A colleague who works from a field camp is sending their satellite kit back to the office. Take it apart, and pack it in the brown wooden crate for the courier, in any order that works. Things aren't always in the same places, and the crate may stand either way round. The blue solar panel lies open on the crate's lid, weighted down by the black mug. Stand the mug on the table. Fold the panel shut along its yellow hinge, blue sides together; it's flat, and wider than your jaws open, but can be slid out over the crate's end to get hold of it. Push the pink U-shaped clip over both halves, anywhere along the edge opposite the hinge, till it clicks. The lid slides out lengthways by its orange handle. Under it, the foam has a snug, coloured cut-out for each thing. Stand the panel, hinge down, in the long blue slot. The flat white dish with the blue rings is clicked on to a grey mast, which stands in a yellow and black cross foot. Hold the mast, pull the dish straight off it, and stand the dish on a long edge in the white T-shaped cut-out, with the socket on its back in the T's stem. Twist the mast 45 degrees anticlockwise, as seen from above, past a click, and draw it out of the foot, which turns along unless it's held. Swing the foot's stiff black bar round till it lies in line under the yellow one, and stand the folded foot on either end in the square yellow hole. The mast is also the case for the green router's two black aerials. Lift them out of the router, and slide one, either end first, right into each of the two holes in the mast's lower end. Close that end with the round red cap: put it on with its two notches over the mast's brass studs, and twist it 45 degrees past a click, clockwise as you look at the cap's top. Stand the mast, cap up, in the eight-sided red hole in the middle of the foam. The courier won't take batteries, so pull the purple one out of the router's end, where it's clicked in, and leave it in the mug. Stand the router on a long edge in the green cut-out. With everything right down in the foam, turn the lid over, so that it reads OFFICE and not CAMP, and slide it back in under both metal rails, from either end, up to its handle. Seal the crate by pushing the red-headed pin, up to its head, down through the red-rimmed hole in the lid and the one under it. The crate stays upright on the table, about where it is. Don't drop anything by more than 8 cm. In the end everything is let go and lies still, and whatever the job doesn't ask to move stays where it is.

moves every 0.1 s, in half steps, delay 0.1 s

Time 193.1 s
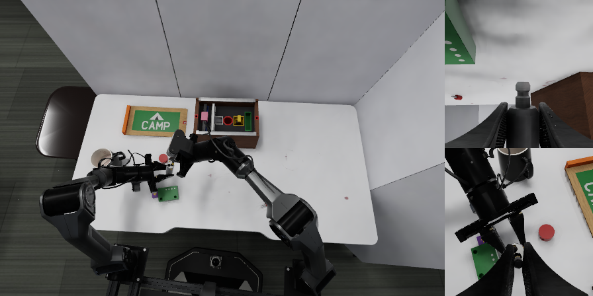C568 R458696319426567512523508597007 L452732317578558524474495597025

R500494506
R500494506
R500494506
R502494506
R502496504
hold
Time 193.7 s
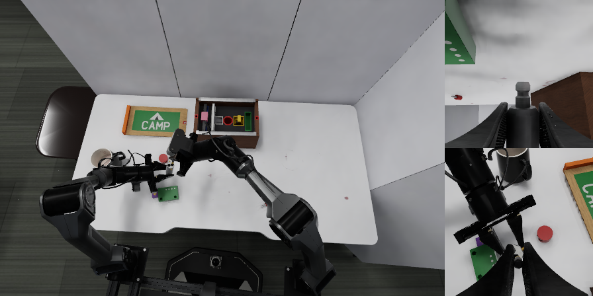C568 R458695319426566512523508597007 L452732317578558524474495597025

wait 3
R498504496
R495506492
R493508492
R493510490
R493512492
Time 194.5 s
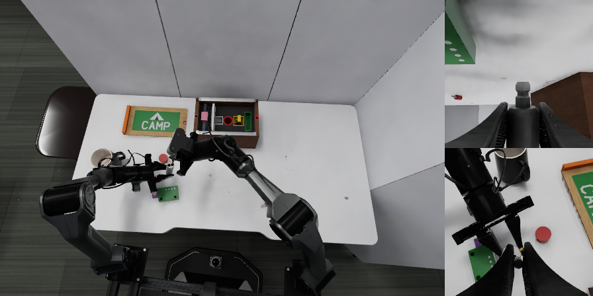C568 R458695320426566513524507597007 L452732317578558524474495597025

R496514494
R495516492
R495518492
R493518490
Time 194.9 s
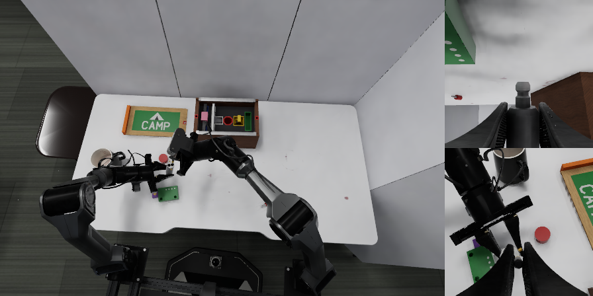C568 R458696320426565514524507597007 L452732317578558524474495597025

R493516490
R493520490
R493522490
R491528491
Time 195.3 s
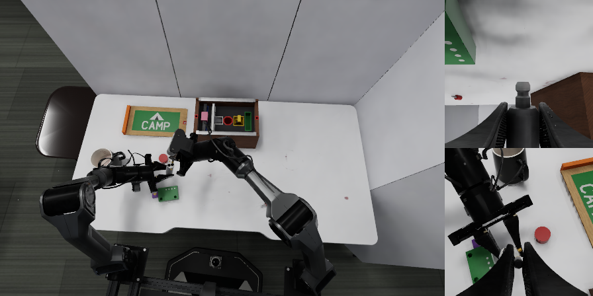C568 R457697320425565514524507597007 L451732317578558524474496596025

R491532489
R491536489
R491540487496498494494
R491544487496498494494
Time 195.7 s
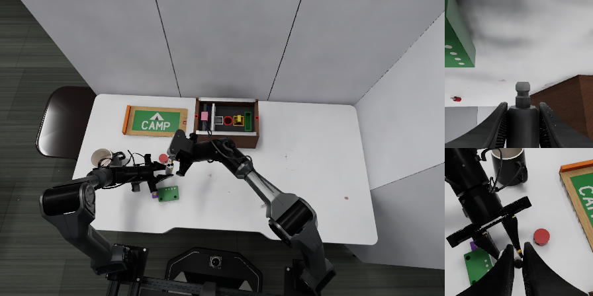C568 R457697321425564515525506597007 L451733317577558524473496596025

R500500500500500500494 L502496500
R500500500 L504494500
R500504498 L504494500
R498506494
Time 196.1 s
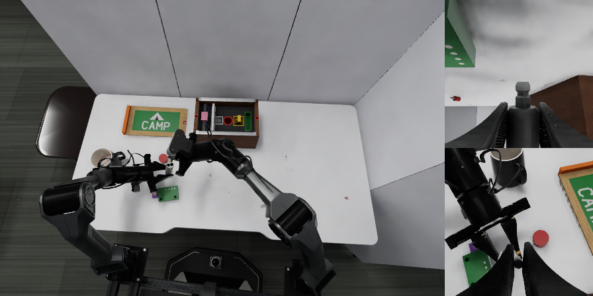C568 R456697321424563516525506597007 L451732317578558524473496596025

R497508492
R497510492
R497510492
R502500494
R506490498
R510478495
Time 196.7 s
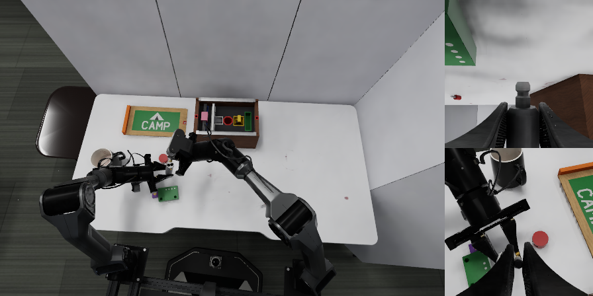C568 R456696321424563516525506597007 L451732317578557524473497596025

R512468493498498496494
R513464491496498496494 L498504502
R515460491 L496504502
R515468491498498496494 L496504502
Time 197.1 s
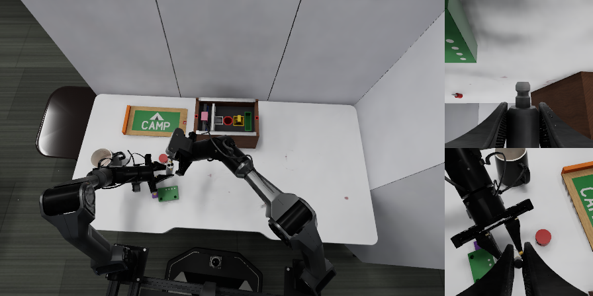C568 R457694320425565513523507597007 L452732317579557523474496596025

R512472493 L496504502
R508484495 L496504502
R504496496500500500494 L496504502
R500506496 L496502502
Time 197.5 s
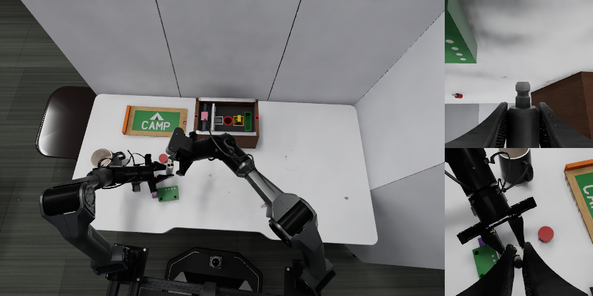C568 R458693319426567511523508597007 L452732317579557523474496596025

R498516496
R496510496
hold
R498496500
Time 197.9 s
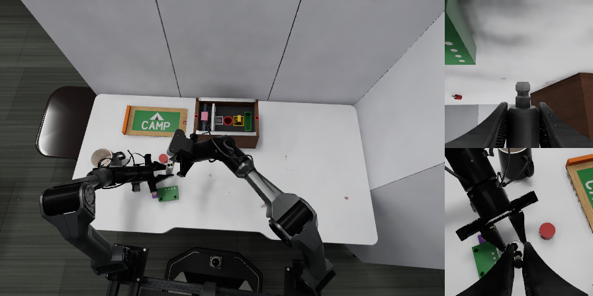C568 R458696319427567511523509597007 L451732317578557524474496596025

R498494500
R498494500
R498494500
R500494498
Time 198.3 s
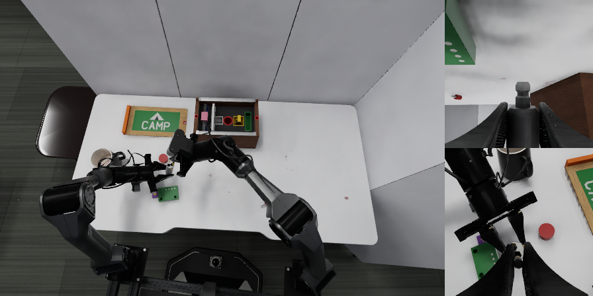C568 R458696319427567512523509597007 L451732317578557524474496596025

R500494498
R500494498
R500492498
R500494500
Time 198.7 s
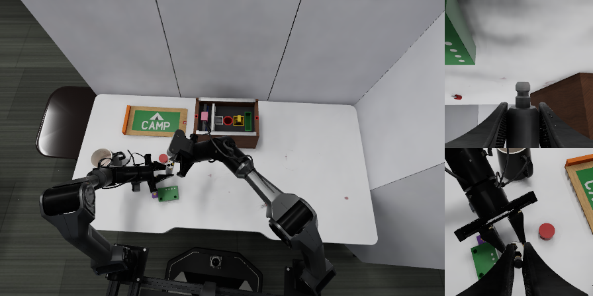C568 R458696319427567512523509597007 L451732317578557524474496596025

R500496500
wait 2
R496498502
R492496505
R494496504
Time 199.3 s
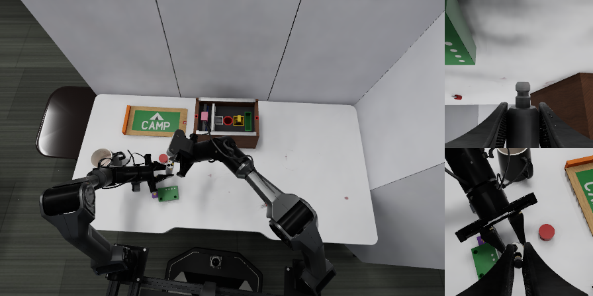C568 R458695319426566512523508597007 L451732317578557524474496596025

R496502502
R500512500
R500514500
R500514500
R500514500
R500512500
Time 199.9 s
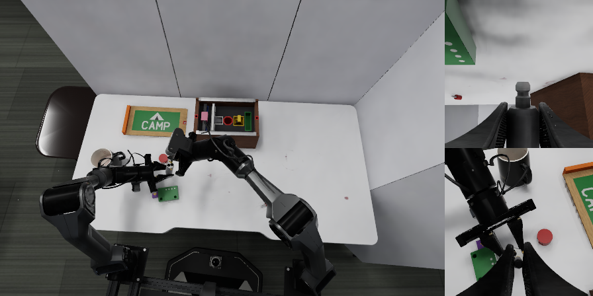C568 R457694319425565513523508597007 L451732317578557524474496596025

R500510500
R500506498
hold
hold
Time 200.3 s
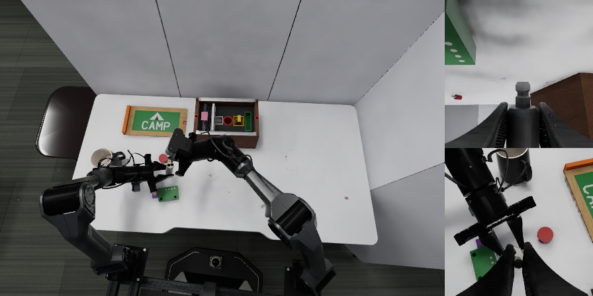C568 R457695319426566512523508597007 L451732317578557524474496596025

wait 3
R498504500
R498508500
R498510500
R498510500
R498510500
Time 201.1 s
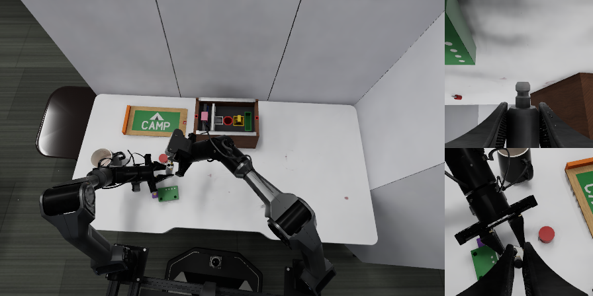C568 R457696319426567512523509597007 L451732317578557524474496596025

R498512502
R496512502
R496512504
R496514504
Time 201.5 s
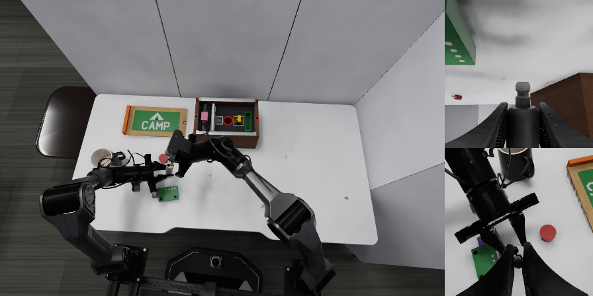C568 R456697319427567511523509597007 L451732317578557524474496596025

R494516502
R494520502
R494520502500500500494
R494522502
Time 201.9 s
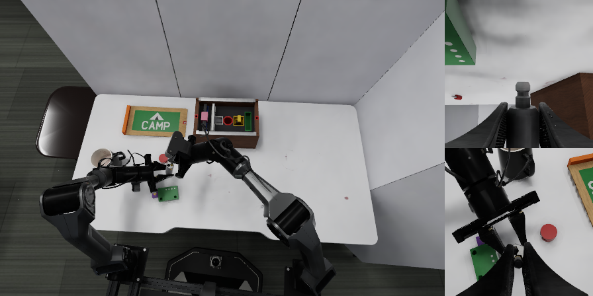C568 R456699319427567511523509597007 L451732317578557524474496596025

R494520502
R494520502
R494520502
R494518502
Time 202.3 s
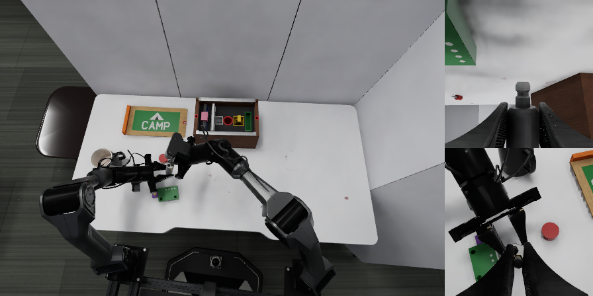C568 R455702318427568510522509597007 L451732317578558523474496597025

R494520502
R494520502
R492522503
R492520505
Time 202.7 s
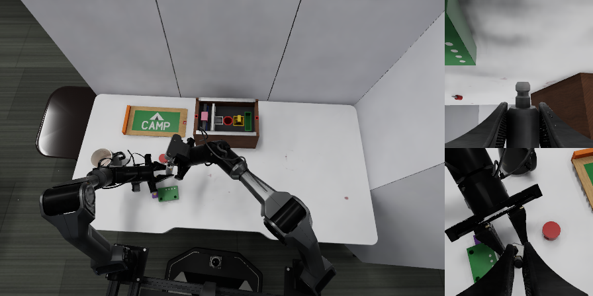C568 R455705318427568510522509597007 L451732317578558523474496597025

R492520505
R492520505
R494518504504502504494
R494516502
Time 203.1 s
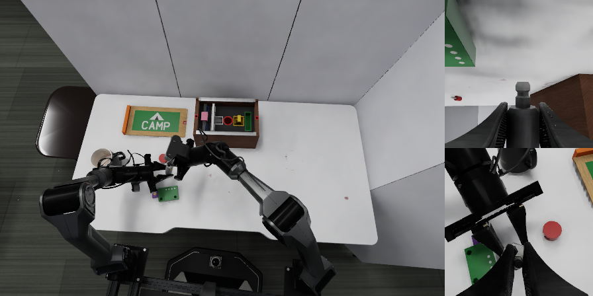C568 R454707319427567510522509597007 L451732317578558524474496596025

R496512502
R498506502
R498504502
R498504504
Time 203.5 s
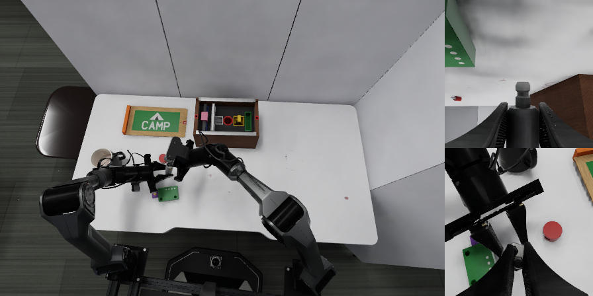C568 R454708318427567511522508597007 L451732317578558524474496596025

hold
hold
hold
hold
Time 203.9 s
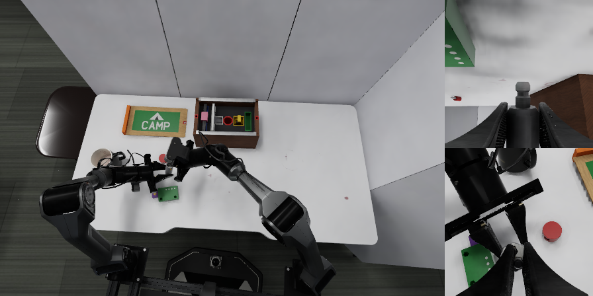C568 R453709319426567511522508597007 L451732317578558524474496596025

hold
R500500502500502500516 L461490483504494504490
R500500500500500500516 L417482468509488509490
R504486502500502500511 L390486456507478512490
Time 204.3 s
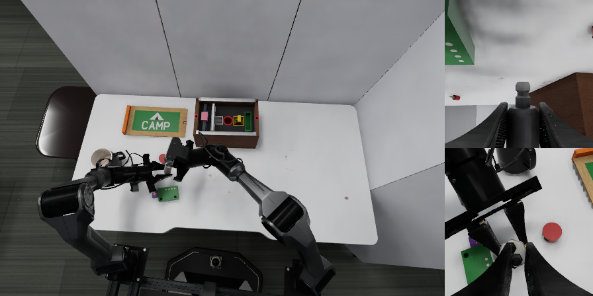C568 R453708318426566512522508597021 L446730316576558528470493595025

R510472503 L386496452505474512490
R511482513500508498500 L393514462498468498490
R510490521500514496500 L400526473493466486490
R502518532502526496520 L437524483493478488490
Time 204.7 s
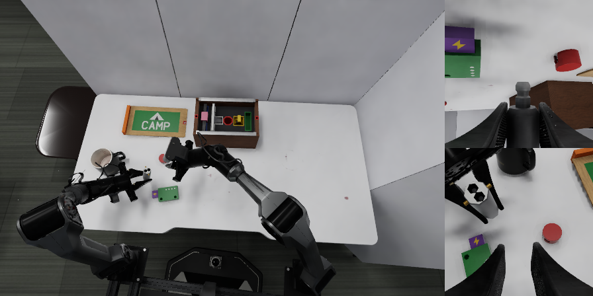C568 R453708319427567513525508597021 L429729311570558541456491589025

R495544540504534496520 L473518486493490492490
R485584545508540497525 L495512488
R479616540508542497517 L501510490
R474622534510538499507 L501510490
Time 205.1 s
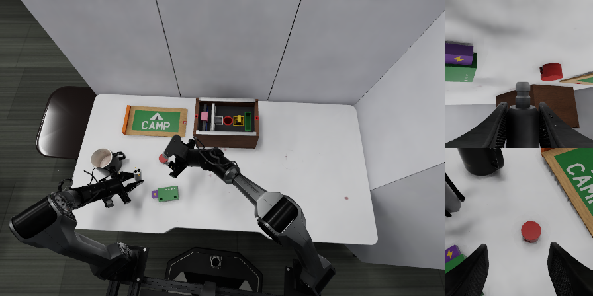C568 R451719327433567531546505589057 L424730310569556545449494586025

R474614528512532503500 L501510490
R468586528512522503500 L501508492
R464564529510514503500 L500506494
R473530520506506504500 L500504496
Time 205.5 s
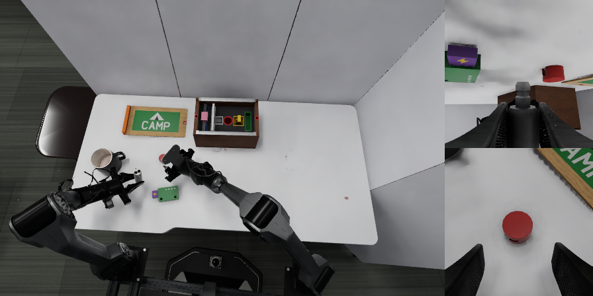C568 R447736331438565544558500581057 L424731310570556544449495586025

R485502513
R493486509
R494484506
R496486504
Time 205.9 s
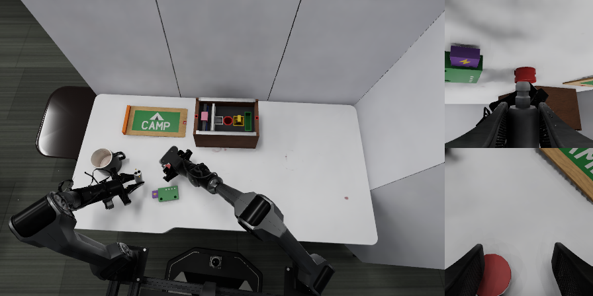C568 R445740332439564546560500580057 L424731309570556544449496586025

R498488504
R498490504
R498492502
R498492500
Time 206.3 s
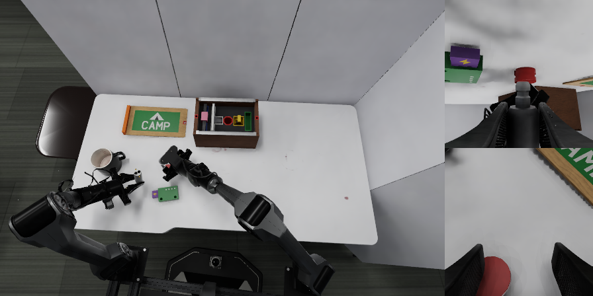C568 R445739332438564546559499581057 L424731309570556544449496586025

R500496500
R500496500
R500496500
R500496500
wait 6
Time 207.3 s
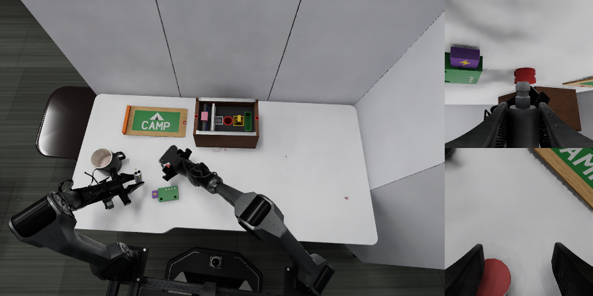C568 R445739333438563546559499581057 L424731309570557544449496586025

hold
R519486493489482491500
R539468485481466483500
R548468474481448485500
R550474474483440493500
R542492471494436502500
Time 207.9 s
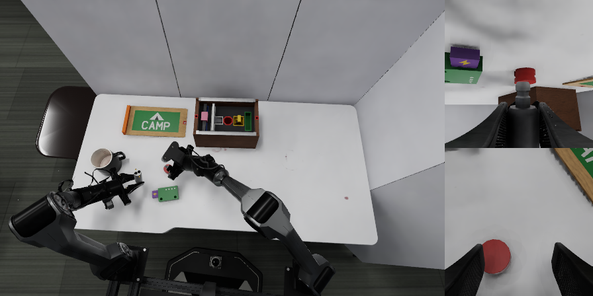C568 R450734330435570530543502590057 L424731309570557544449496586025

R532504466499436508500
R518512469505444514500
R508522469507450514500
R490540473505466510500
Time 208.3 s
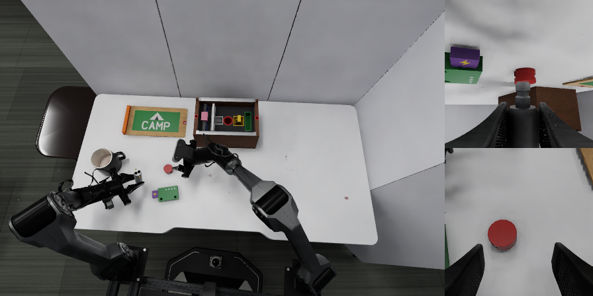C568 R454731328426566510514500599057 L424731309570557544449496586025

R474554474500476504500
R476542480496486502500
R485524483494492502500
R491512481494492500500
